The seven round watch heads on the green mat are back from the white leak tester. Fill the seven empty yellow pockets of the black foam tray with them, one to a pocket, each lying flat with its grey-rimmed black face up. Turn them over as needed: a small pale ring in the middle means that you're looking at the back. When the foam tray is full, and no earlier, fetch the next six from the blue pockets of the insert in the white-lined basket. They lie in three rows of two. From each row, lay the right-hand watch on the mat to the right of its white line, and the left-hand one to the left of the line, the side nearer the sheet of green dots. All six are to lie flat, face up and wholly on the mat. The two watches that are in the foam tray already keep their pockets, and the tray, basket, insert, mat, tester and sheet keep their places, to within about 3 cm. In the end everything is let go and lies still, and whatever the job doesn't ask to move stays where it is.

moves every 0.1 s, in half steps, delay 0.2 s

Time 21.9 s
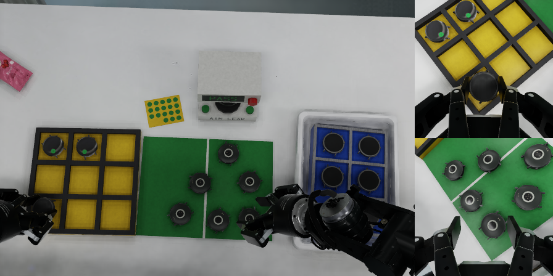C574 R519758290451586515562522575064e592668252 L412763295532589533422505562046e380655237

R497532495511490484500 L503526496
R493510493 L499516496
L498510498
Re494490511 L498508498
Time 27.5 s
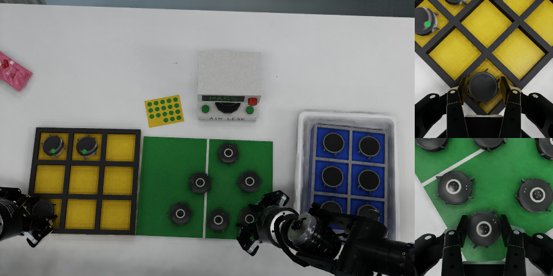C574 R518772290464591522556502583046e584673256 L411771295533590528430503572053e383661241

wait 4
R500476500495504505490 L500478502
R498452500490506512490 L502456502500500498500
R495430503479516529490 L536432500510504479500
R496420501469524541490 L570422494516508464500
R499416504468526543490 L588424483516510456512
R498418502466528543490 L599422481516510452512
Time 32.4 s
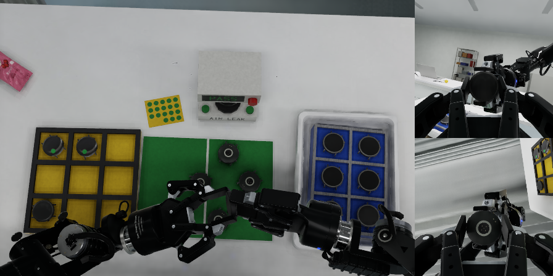C574 R506704287403500525494597478062e604670233 L509703287591464522485521597046e403692244

R503502505
hold
hold
R520506499503498494500 L482510497497498504490
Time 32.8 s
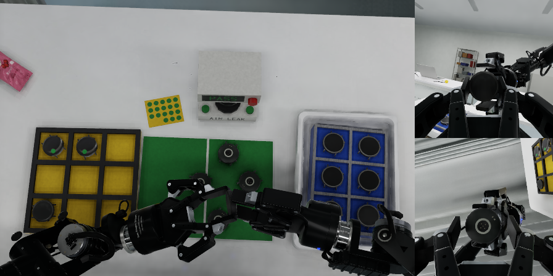C574 R507704287403500525494597478064e605669233 L509703288591464522485521597046e402691243

R539510495506496489500 L463518494497498508490
R543538511515492470500 L440544516488492524490
R534566526522484453500 L430564539481488539490
R524572535525482450500 L422574551479484549490
R514570537527480452500 L421574557479484553490
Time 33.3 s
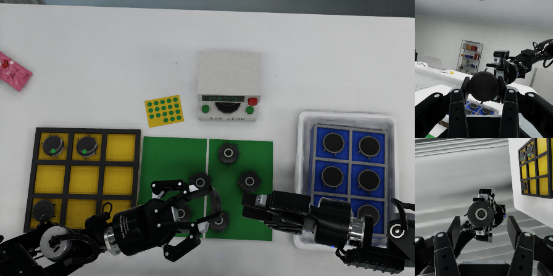C574 R513710287403514520511598486064e605667234 L501709290593476528478526594046e397687242

R508570534525480451500 L420574561479486553490
R506570536525480450500 L422572564479486551490
R506570536527480450500 L424572564479484551490
R504570535527480452500e463480559 L426570564479484551490
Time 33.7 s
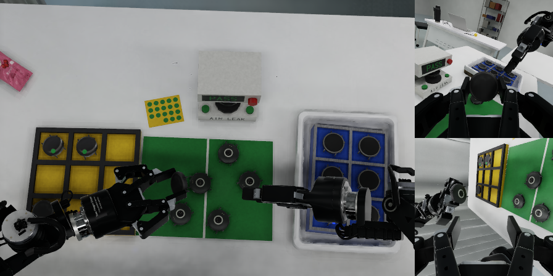C574 R517727294413547512548587508064e602665242 L485727302590518539457529586046e389675243

R502572533525480451500e457480562 L428570567479486551490
R502568537527478450500 L429570571479486551490
R498568534525478451500 L437568568479486549490
R499572530525478451500 L444566565482486548490
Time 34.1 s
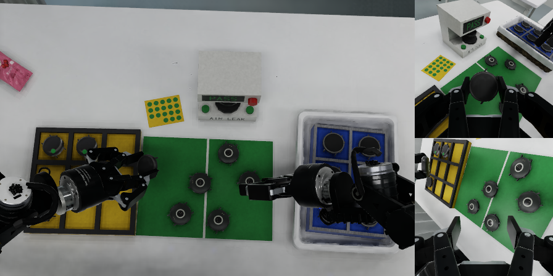C574 R519743301434574512574560531064e594663252 L467744314571557541438523575046e389669249

R497572528525478451500 L454562557483488542490e554516554
R496572526522480453500e421512543 L461556550484490536490
R493564519519482461500e425512536 L473552538487492530490
R491552515518484467500 L483548528489494527490
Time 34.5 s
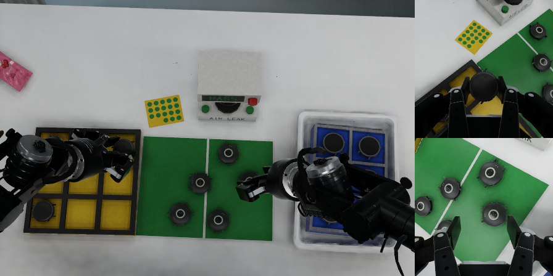C574 R521760309467592521584518552064e581666261 L452760327539585535423509564046e399670260

R493530505509492483500 L496538513496496513490
R493510495 L503530505
L498524498e514498511
Re493488507 L499518496e512492512
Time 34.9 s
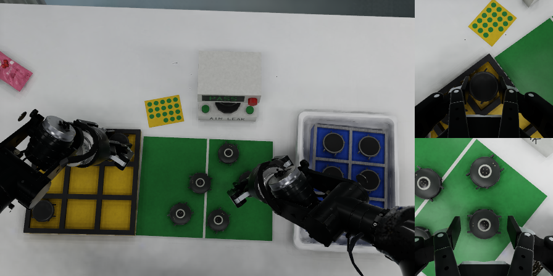C574 R519767310479594526581502558064e572668265 L450766330529590533421503561046e408673266

Re492486509 L499506506
R499498504 L499506504
R500500500 L498504500
hold
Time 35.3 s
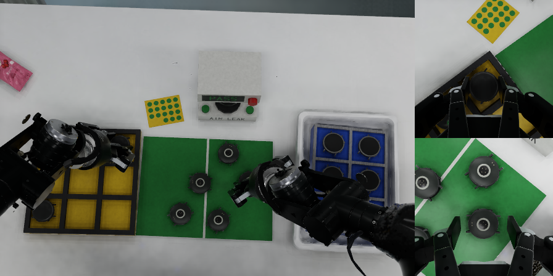C574 R520767310479594527581502558064e571667266 L450769330528590533421503561046e409673267

hold
hold
hold
hold
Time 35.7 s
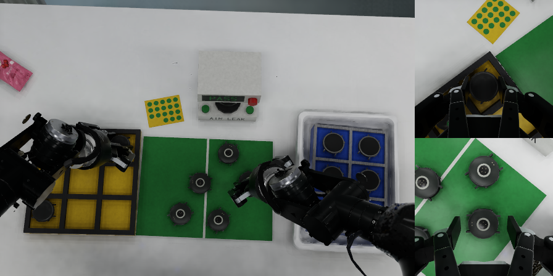C574 R520767310479594526581502558064e571667266 L450770330528590533421503561046e410673267

hold
R498512500
R498522500
R500526498
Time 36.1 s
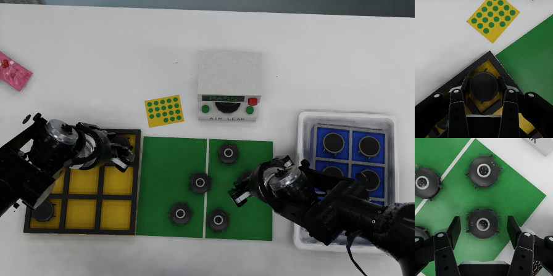C574 R520767311479594527581502558064e570668266 L449770330528590533421503561046e410673267

R502522498
R502516498
R502512500 Le507490509
R502506500500500500464 L502500500498500500514e507490509
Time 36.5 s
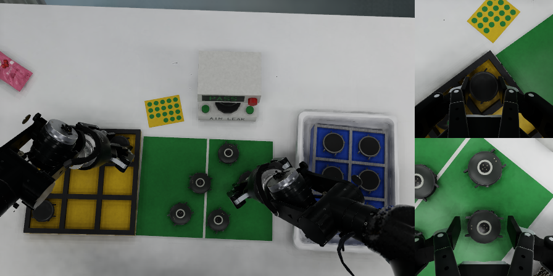C574 R520771310479594526581502558064e569670266 L449770330528590533421503561046e410673267

R502502500500500500464 L501494506500500502512
R502502500500500500477 L502500502500500500509
R502502500500500500483 L502502498
R502502500500500498483 L501502496
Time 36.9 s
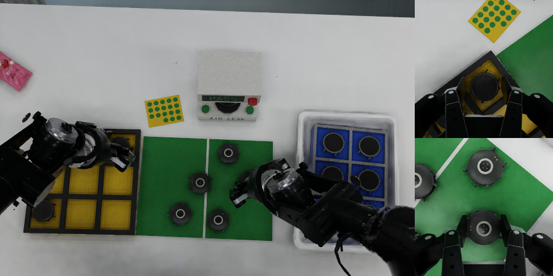C574 R519772310478594526581502558046e568671265 L449770330528590533421503561057e410672268

R502502500500500498483
R502476498497502506490 L502482498502502498500
R501452496494504511490 L505462497503502494500
R497422491487510530490 L515436482510508479500
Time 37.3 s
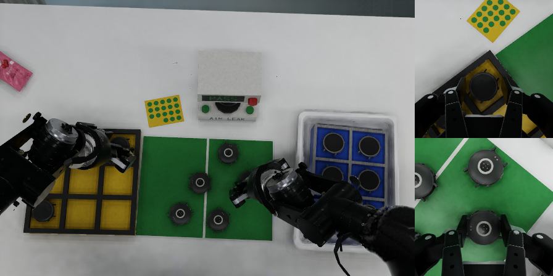C574 R519772310478594526581503558046e569670265 L450769330529590532421503561057e409671268

R493406483479516549490 L526422466518514467500
R499400482477518553490 L530416446519516459507
R500400478477518553490 L533414439520516455507
R496400475476520555490 L538414435520516455505
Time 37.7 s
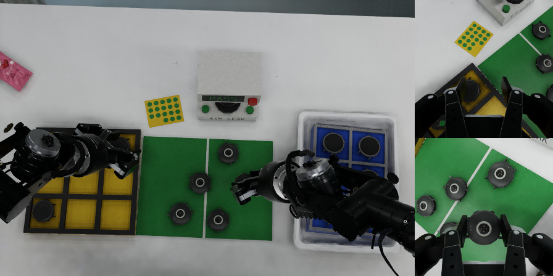C574 R516756306455588516580532550046e581662263 L457756325548580537428511569058e399666262

R497404473476520555490 L538418433520518457500
R493406470477518553490 L542418432522518455500
R491406470475518552490e541486462 L544418434522518455500
R489404470474518554490e535492463 L548420433520518455500
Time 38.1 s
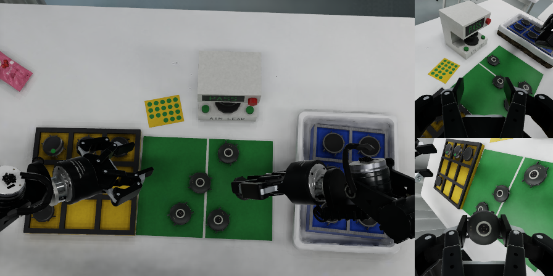C574 R513733299421561510561574529046e595658254 L470734312579546539447521582064e388662250

R489406468474518554490 L552420436520518455500
R485408467474518554490 L554420434520520455500
R483408469474518554490 L560418435520520455500
R482416473477516549490 L561424442518518456500
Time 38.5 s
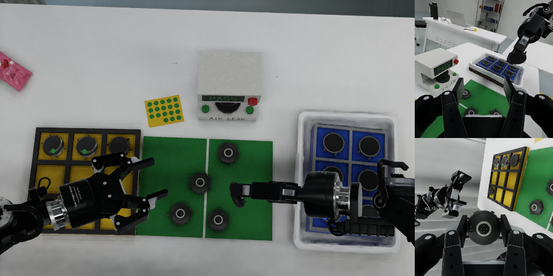C574 R509712292404527513527596506046e601658246 L482716299594510531467522592064e386666245

R482426475480514543490e516538454 L560430447517518458500
R479444482484510536490e509546459 L557442461516514464500
R478464486485508528490 L556450471514512468500
R483480491491504515490 L551464485508510479500
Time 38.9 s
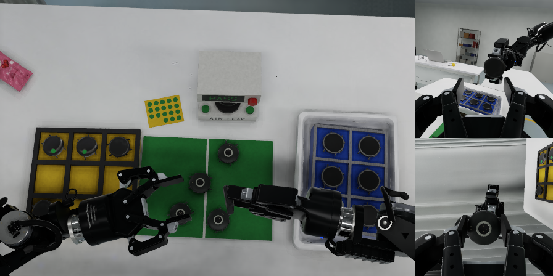C574 R506698288402500520498600492046e604662240 L493702289596482520483516597064e389673246

R493490495 L549476498504506489500e531536509
R500496500e499524480 L538482504503502494500e522528504
Re500528476 L528490503
L514496500500500500465
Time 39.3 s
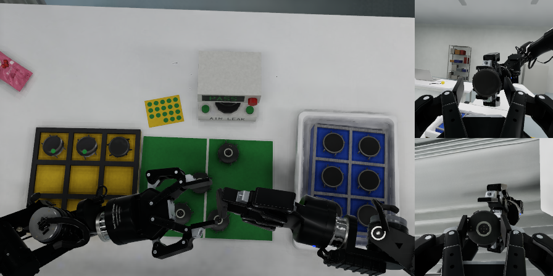C574 R503694287403493523490599488046e604666237 L504694287594468513491512599064e395681249

L504496499500500498465
L500498500500500500476
R499502496 L500500502500500500483
R499502496 L500498502500500500483
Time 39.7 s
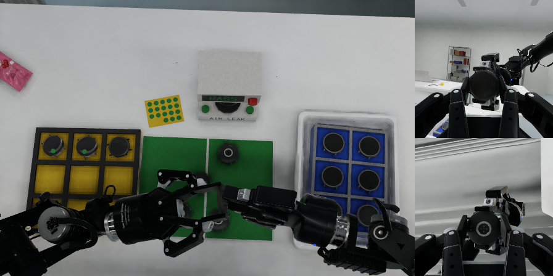C574 R504694288403492524489599487046e604668235 L506694287594468513491512599046e397682249

L500498502500498500483
R498502498500500500519
R498502498500498500519
R500502500500500500514
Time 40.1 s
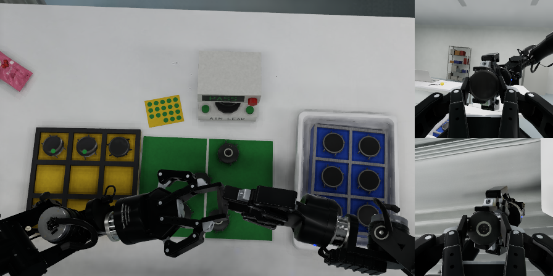C574 R503694287403492523489599487050e604669235 L506694287594468513490512599046e397682249

R503500505
hold
hold
hold
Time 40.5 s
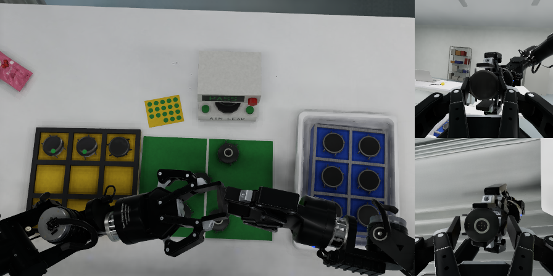C574 R503695287403492523489599487064e604669234 L506694287594468514490512599046e396682249

R520508501503500496500 L480510499497500504490
R539514499506498491500 L462518497497498506490
R535550522517498471500 L443548511488490524490
R522578546530496454500e489506516 L433572523481484539490
R509584556535494451500e480514531 L426586532477480549490
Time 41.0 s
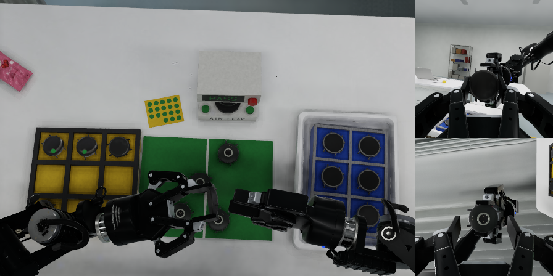C574 R509700288402501521499600493064e605668235 L500698288595475517487516598046e392677246

R500584557533494453500 L425590534477478551490
R496584556533494453500 L427588534477480551490
R494584556533494451500 L427588536477480551490
R490584555533494451500 L428586538477480549490
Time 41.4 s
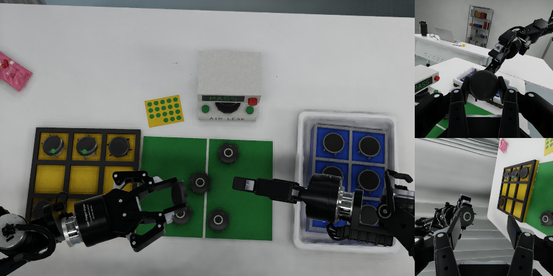C574 R511716298406528521532594515064e601669240 L486715294595509531468523592046e385668243

R490584555533492451500 L430588539477480549490
R489584553533492451500 L435588537477480549490
R487584553533492453500 L437586538477480549490
R485584550533492453500 L441586536480480547490
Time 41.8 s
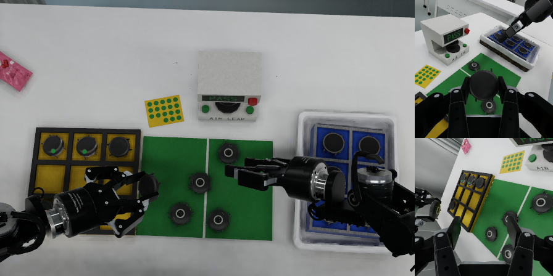C574 R511737312425559529565564540064e592672249 L468737302575553539443522579046e384662244

R485586550533492451500 L445584537480482545490
R482580544530492454500 L454578531479484541490
R481576537528492458500 L462570530482486535490
R483566526522494467500 L476560520487490530490e540534537
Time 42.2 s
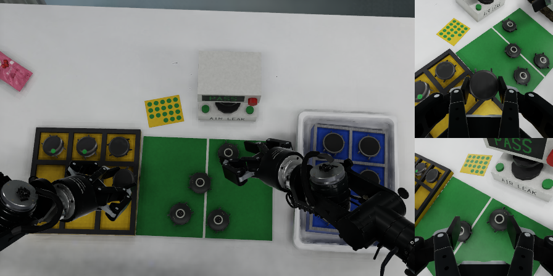C574 R510755323448574543580525554064e580676256 L453755308545581537426511567046e389664251

R483556517517494474500 L483554515489490527490
R489532506509496485500 L499544506492494513490
R490508498 L506534501
L502524498
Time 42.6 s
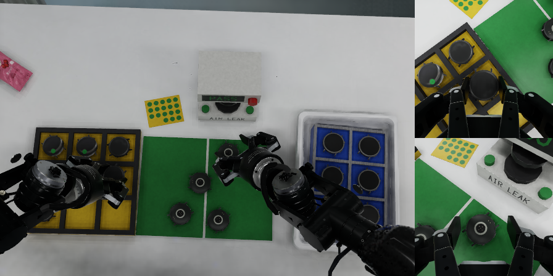C574 R509765327460577550581503559064e569681259 L448765311528590533421503561046e395669257

L501518496e508492512
L501512496e508488514
L499504504
L499504504
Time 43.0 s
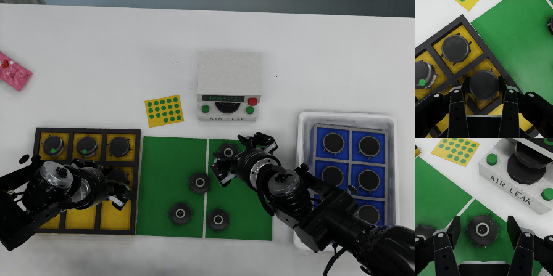C574 R509766327461577551581502559064e568681259 L449769311528591532421503561046e398670259

L500504500
hold
hold
hold
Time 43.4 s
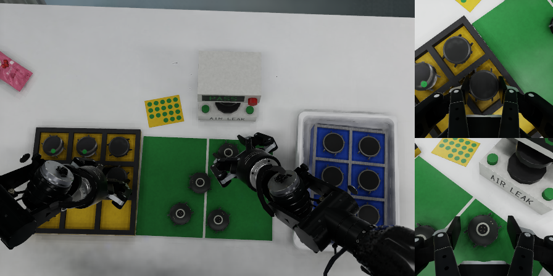C574 R508766327461577551581502559064e568681259 L449770311528591532421503561046e398670260

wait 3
R500512500
R500522500
R500526498
R500524498
R500518498
R500512498 Le503488509
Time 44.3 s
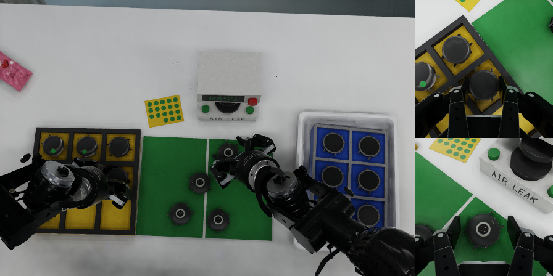C574 R508770327461577551580502559064e565683259 L449770311528591532421503561046e399670260

R502506500498502500465 L500500500500500500514e503488509
R502502498498502500465 L501496506502502500512
R502500500500500502477 L500500500502500500509
R502500500500500502482 L499502496
